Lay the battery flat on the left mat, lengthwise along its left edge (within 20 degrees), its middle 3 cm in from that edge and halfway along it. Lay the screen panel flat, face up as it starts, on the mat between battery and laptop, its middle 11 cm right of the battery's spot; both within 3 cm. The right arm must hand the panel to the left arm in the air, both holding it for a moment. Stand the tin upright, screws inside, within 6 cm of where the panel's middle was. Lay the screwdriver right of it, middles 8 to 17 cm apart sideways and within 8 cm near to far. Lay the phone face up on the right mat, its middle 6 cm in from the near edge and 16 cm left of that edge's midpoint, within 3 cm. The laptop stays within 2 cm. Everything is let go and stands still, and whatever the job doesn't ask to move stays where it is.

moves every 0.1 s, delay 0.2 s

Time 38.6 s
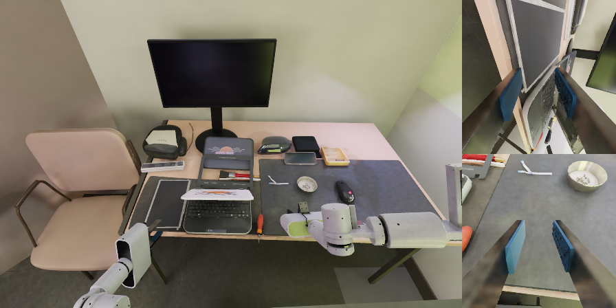C543 R557685363496568573600500506032e622601306 L434687351520546587501411546038e422640213 E500543

R443506489
R450504499e455518488
R459504503e464514488
R480503502
R493500500
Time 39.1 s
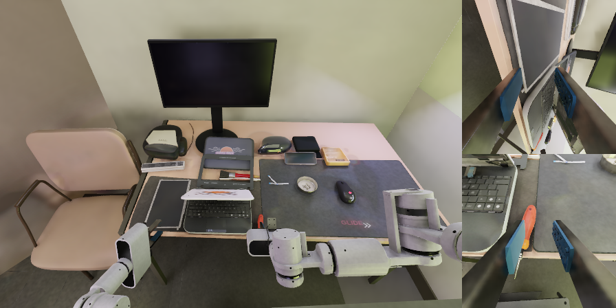C543 R531688353500566575600500500032e596614300 L434687351520546587501411546038e422640213 E500543

hold
hold
R503503504500498500500
R505505508500496500500
R506509511500497500500
R504511514501498500500
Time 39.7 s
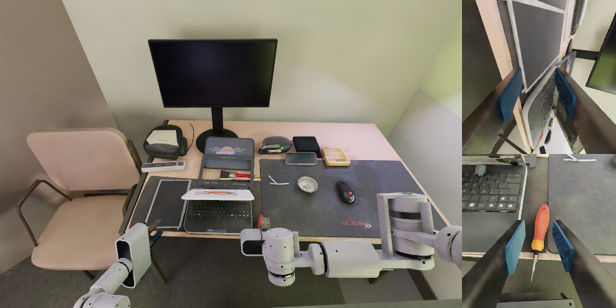C543 R527689354498567575600501502032e593615299 L434687351520546587501411546038e422640213 E500543

R502512514
R500512514
R500510511
R500508508
R500504504500499500468
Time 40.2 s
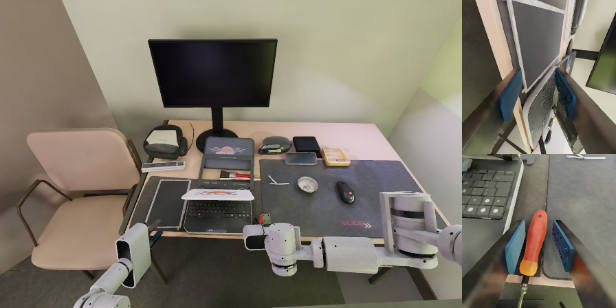C543 R529694362496566575600501504032e595615299 L434687351520546587501411546038e422640213 E500543

R499501501500499500468
R500500501500500500478
R500500500500500500480
R500500500500500500480
R500500500500500500480
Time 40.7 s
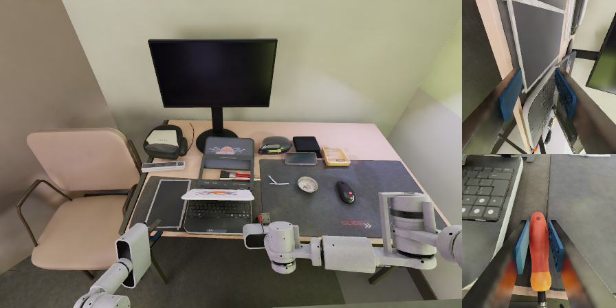C543 R529696363496566575600501505021e595615299 L434687351520546587501411546038e422640213 E500543

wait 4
R500494497
R500489494
R507481489
R514476485
R532483490
R546490495
R554496509500501500490e550493496
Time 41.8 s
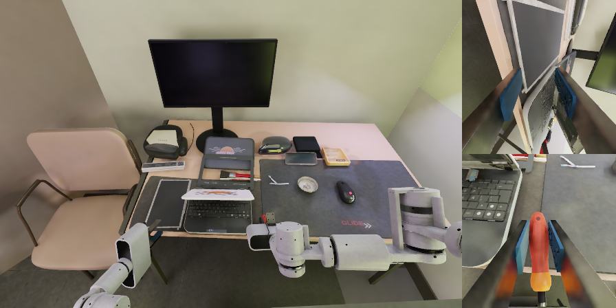C543 R533688358495566575600501505021e601613301 L434687351520546587501411546038e422640213 E500543

R552499521e546491494
R551500533500503500490
R549500541
R547500542
R547500541500502500490
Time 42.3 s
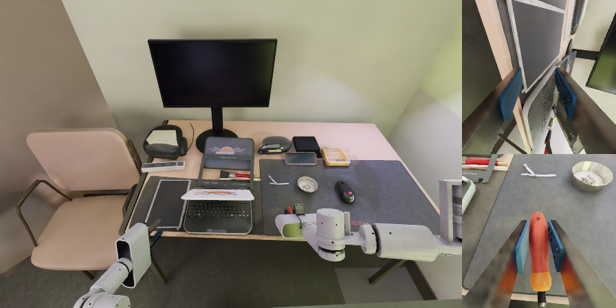C543 R558686368497566575600501504021e623607301 L434687351520546587501411546038e422640213 E500543

R546499541e519491496
R545499541500502500490e516493496
R547500541500503500490
R546500542
R545500541500502501490
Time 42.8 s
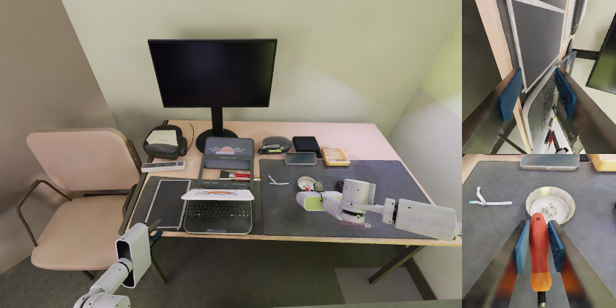C543 R582686391499566575600500501021e634600302 L434687351520546587501411546038e422640213 E500543

R543501540500503501490
R536508532e491501505
R530514524e487507504
R521519514
R512519508
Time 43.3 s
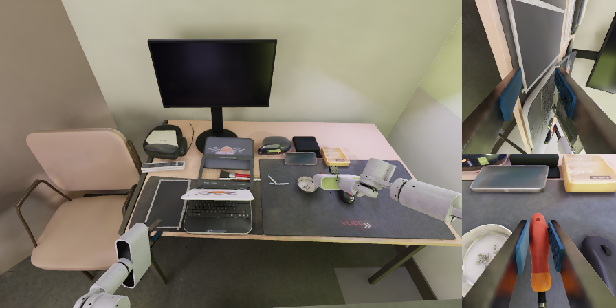C543 R603688412501566575600500498021e633596305 L434687351520546587501411546038e422640213 E500543

R503514503
R501508501
R499503500500500500514
R499501500500500500511
R500500500500500500507
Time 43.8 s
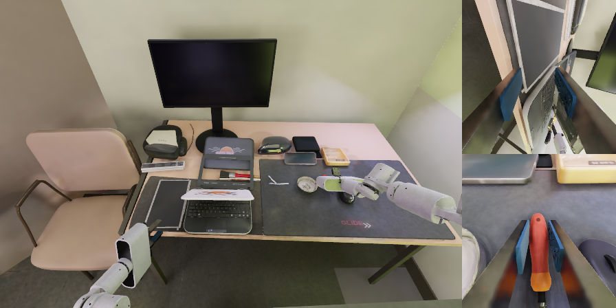C543 R608695416501566575600501498022e627599306 L434687351520546587501411546038e422640213 E500543

hold
hold
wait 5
R499492496 L495497507491502500516
R499484491 L490494514483504500516
R495479481496490495500 L484487523475506501507
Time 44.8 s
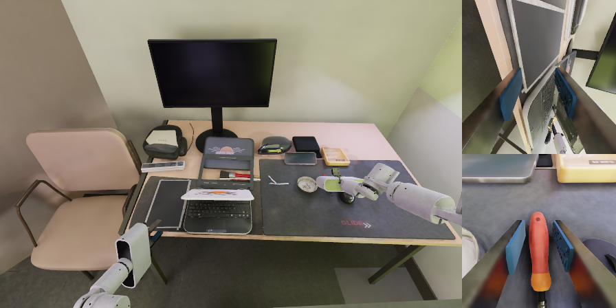C543 R607695415501566575600501498031e628598306 L434687351521549585502413549042e420640217 E500543

R489477472492482491500 L481485527467508501500e445500611
R482480464487474489540 L477481521465504501500e451485616
R477485461484467487540 L472484509466500502500
R486489478490481493540 L487490504481499500500
R482489475489479492539 L486490494481495500500
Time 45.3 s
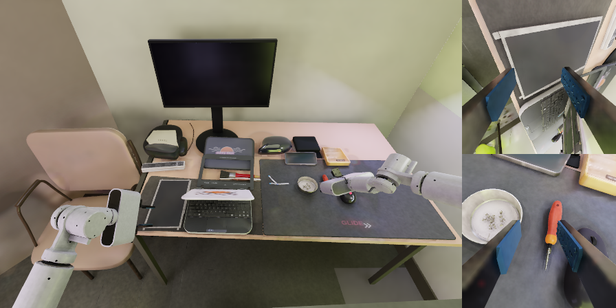C543 R601686401490577563594487531048e641584306 L425683359528585545506452587054e401639257 E500543

R475488462484466486525e501485503 L480495479470490501500
R471485458481464486512e494487507 L481490484474490501500
R472486457481465486500 L485493487480492500500
R470485458482464485500 L492496494490496500500
R470484457482462485500 L498497500
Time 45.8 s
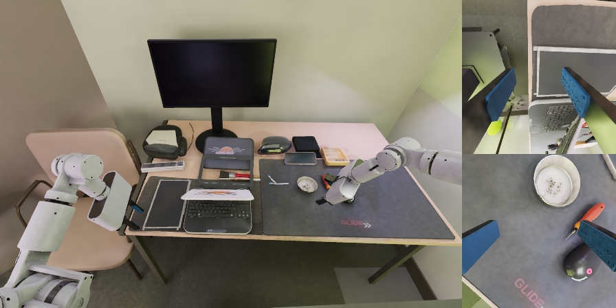C543 R591680381485594531557483580093e640573309 L416679353525596507493494600054e398626282 E500543

R476487465485469488500
R481490473488477490500
R490495486494488495500
R496499497e497504501
Re501505499
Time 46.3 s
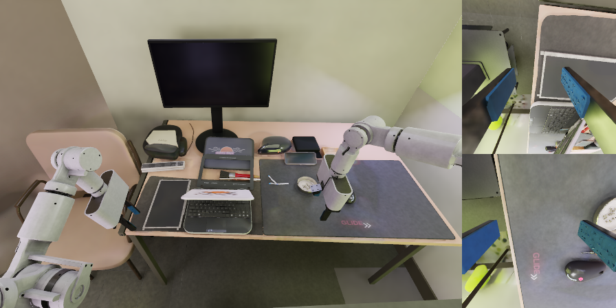C543 R579674363499600501503499600093e624568317 L415679352525597503490499600054e398623286 E500543

hold
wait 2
B505499500
B510499500
B515499500
B518499500
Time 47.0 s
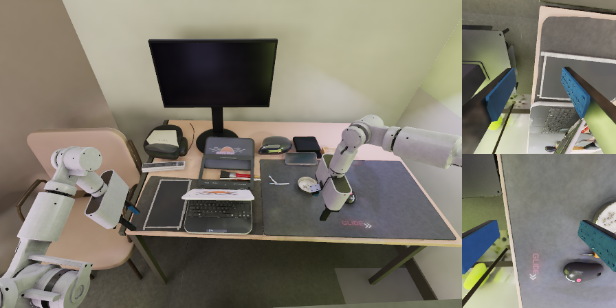C543 R579674363499600501503499600093e624568318 L415679352525597503491499600054e398623286 E500543

B519498500
B519498500
B519498500
B519498500
B519498500
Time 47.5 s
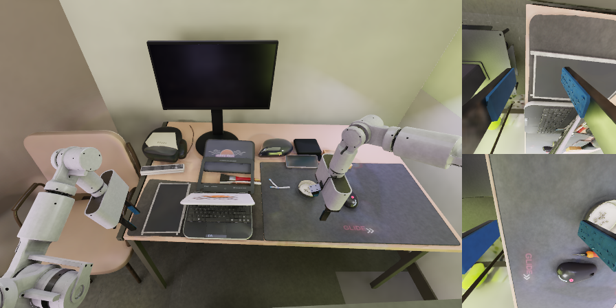C544 R578675361500600501504499600093e621569315 L413679352525597503492499600054e395624286 E500543

B519498500
B519498500
B519498500
B519498500
B519498500
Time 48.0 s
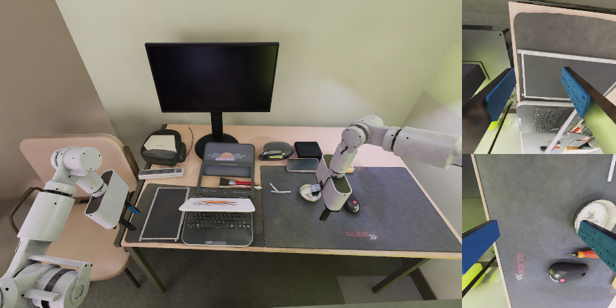C544 R576674363499600501504499600093e620568316 L411679353525597503492499600054e394623287 E500543

B519498500
B519498500
B519498500
B519498500
B519498500
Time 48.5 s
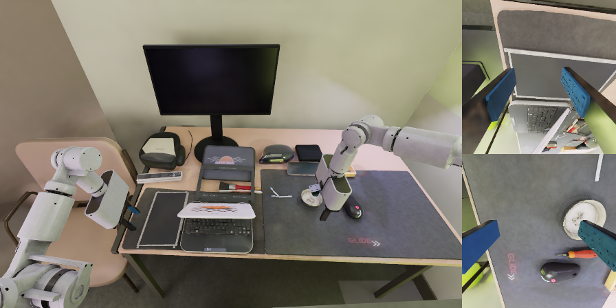C543 R580671364500600501503499600093e624565318 L415676352525597503491499600054e398620286 E500543

B519498500
B519498500
B519498500
B520498500
B519498500
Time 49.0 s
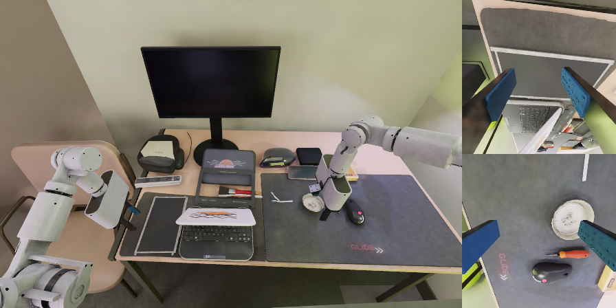C543 R578671361500600501503499600093e623565315 L414676350525597503491499600054e396620284 E500543

B519498500
B519498500
B519498500
B519498500
B519498500
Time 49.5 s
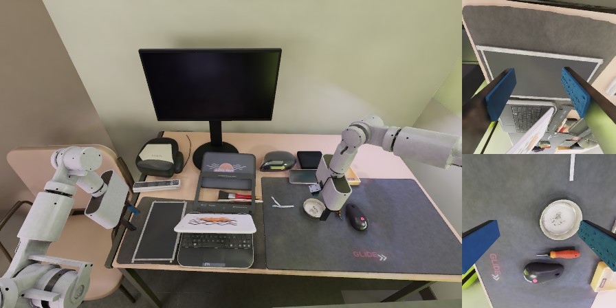C544 R579672360499600501502499600093e624566314 L415677348525597503490499600054e398621282 E500543

B519498500
B519498500
B520498500
B520498500
B520498500
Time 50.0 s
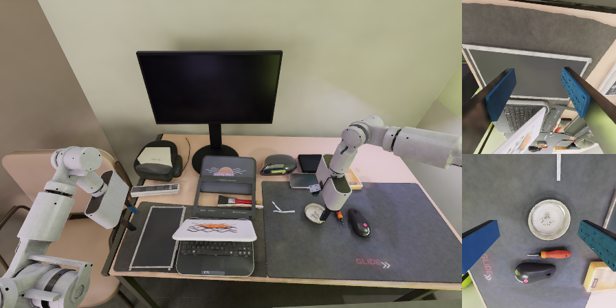C543 R581672363500600501503499600093e625566317 L416676353525597503491499600054e398621287 E500543

B519498500
B519498500
B519498500
B519498500
B519498500
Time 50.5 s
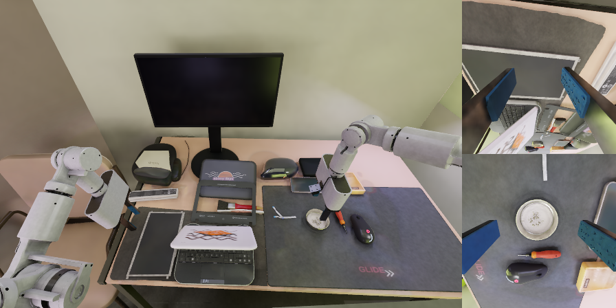C543 R580673363500600501503499600093e624567317 L415677353525597503491499600054e398622287 E500543

B519498500
B519498500
B519498500
B519498500
B519498500
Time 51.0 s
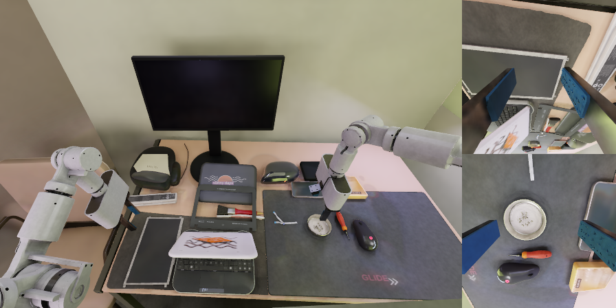C544 R581674362499600501502499600093e626568317 L417678350525597503490499600054e400623284 E500543

B519498500
B519498500
B519498500
B519498500
B519498500
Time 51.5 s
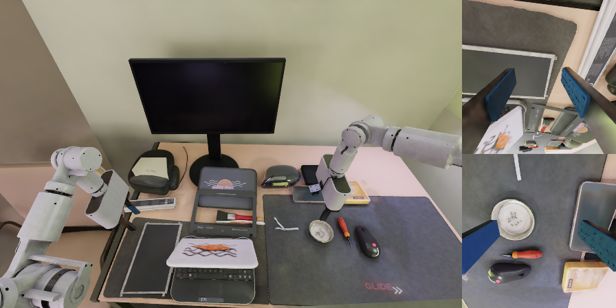C542 R578668365500600501504499600093e622563319 L413673356525597503492499600054e395617290 E500543

B519497500
B519497500
B519497500
B519498500
B519498500
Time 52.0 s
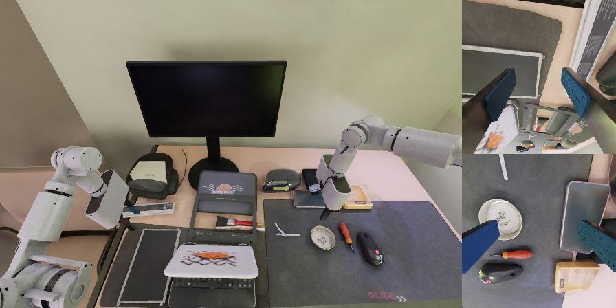C543 R582672363500600501503499600093e626567317 L417677352525597503491499600054e399621286 E500543

B519498500
B519498500
B519498500
B519498500
B519498500
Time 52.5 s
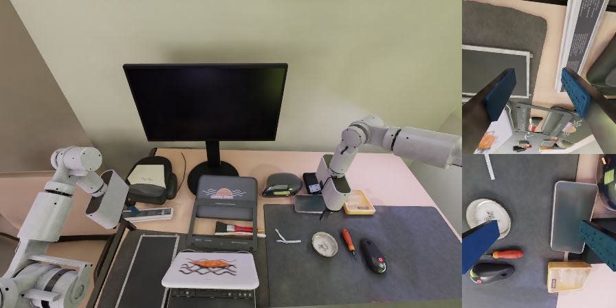C543 R578671362500600501504499600093e622566316 L413676353525597503492499600054e395620287 E500543

B520498500
B520498500
B520498500
B519498500
B519498500
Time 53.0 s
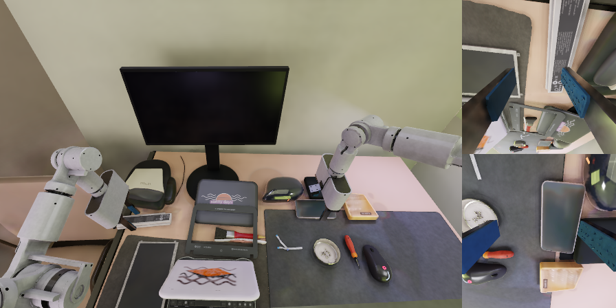C543 R577675366499600501502499600093e622570320 L412680353525597503490499599054e396624286 E500543

B519498500
B514498500
B509498500
hold
hold
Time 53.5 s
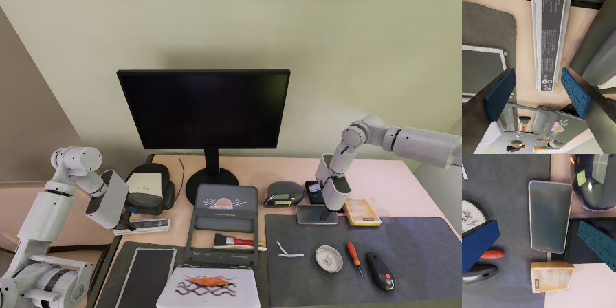C543 R581673361500600501503499600093e626567315 L416677350525597503491499600054e399622283 E500543

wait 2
L501508502
L501516504
L501524506
L501529508
L500526505
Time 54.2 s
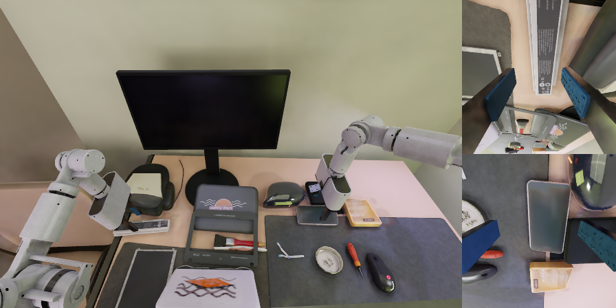C543 R577674360500600501503499600093e622569315 L413684350526597503490500600054e396623283 E500543

L500521502
L500515501
L500511500
L500505500499500500460
L500501500499500500460
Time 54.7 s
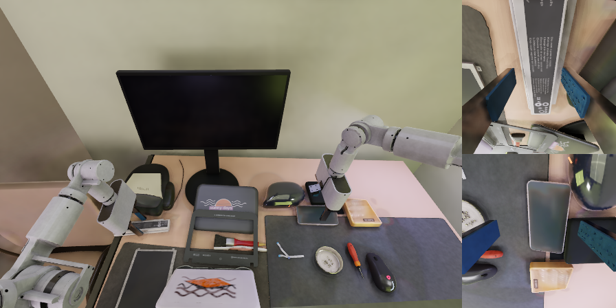C543 R577674360500600501503499600093e622569315 L413695352526597503490500600054e395624283 E500543

L500501499499500500460
L500501499500500500463
L500501499500500500463
L500501499500500500463
hold
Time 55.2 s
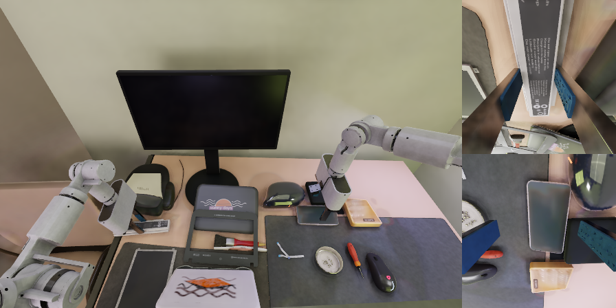C543 R577674360500600501503499600093e622569315 L413695353526597503491500600038e395623283 E500543

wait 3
L500495497
L500489494
L498483484500504500490
L496479474500508500490
L493487469500520500490
L492494469500530500490
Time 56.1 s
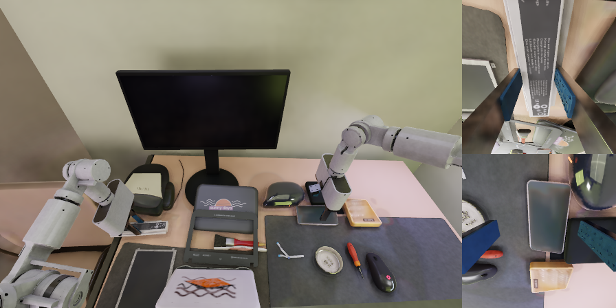C543 R577674360500600501503499600093e622569315 L413690347526597501495500600038e394625281 E500543

L490498469499534500490
L490499469499537500490
L489499469500538500490
L489500469500539500490
L489500469500538500490
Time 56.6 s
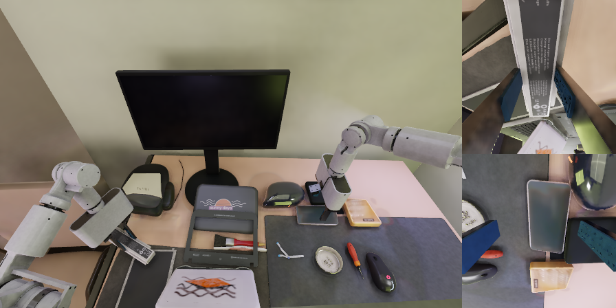C543 R577674360500600501503499600093e622569315 L409687331522597486553500585038e386627277 E500543

L489500470500538500490
L489500470500538500490
L489500470500537501490
L490503470499531501490
L491506471499526500490
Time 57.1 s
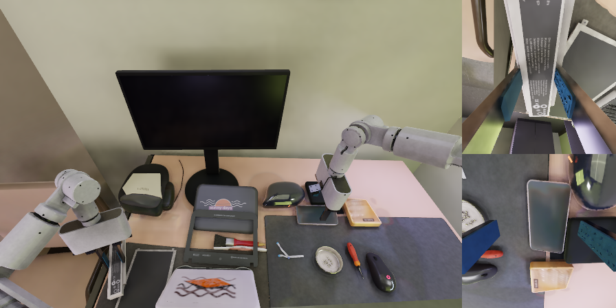C543 R577674360500600501503499600093e622569315 L405687315508597476596499528038e377627273 E500543

L494508477500516500490
L497509483500506500490
L499505491
L499502497
hold
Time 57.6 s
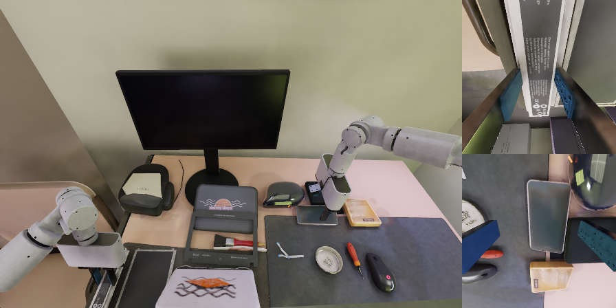C543 R577674360500600501503499600093e622569315 L402690302500596474600499496038e371629267 E500543

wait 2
L501503500
L502506500
L502509500
L502511500500499500490
L502508500
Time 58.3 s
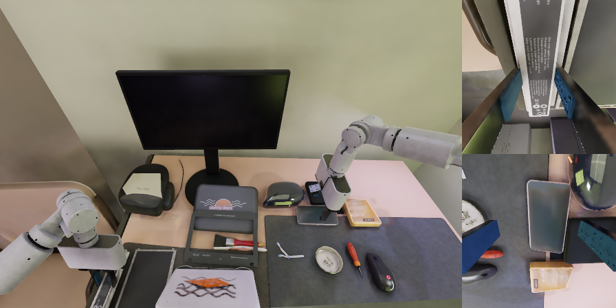C543 R577674360500600501503499600093e622569315 L402692302500597474600499496038e371630266 E500543

L501506500
L500503500500500500517
L500501500500500500517
L500500500500500500514
hold
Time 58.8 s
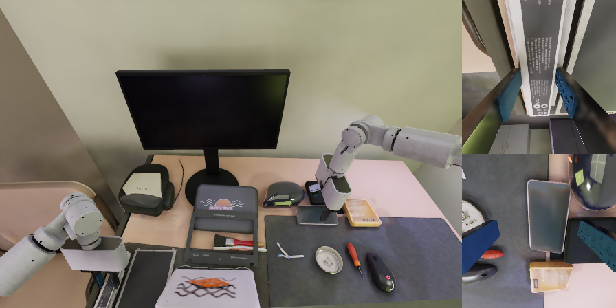C543 R577674360500600501503499600093e622569315 L402695303499597474600500497046e372630265 E500543

hold
hold
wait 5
R499509505 L500494500
R497519510 L500488501
R496529511500499499500 L500481508
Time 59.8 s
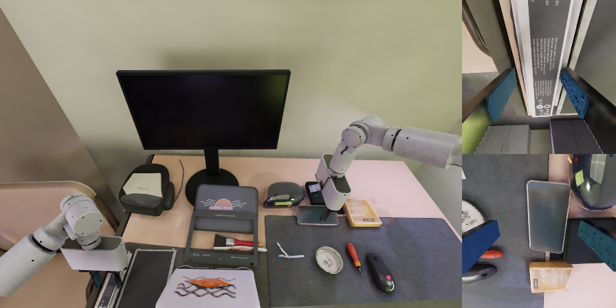C543 R577675361500600501503499600093e621570315 L402694303499597474600500496053e372630266 E500543

R496534511 L501475516
R497527506 L502474526
R498518501 L503475533
R499509500 L502480528
R499502500 L502485521
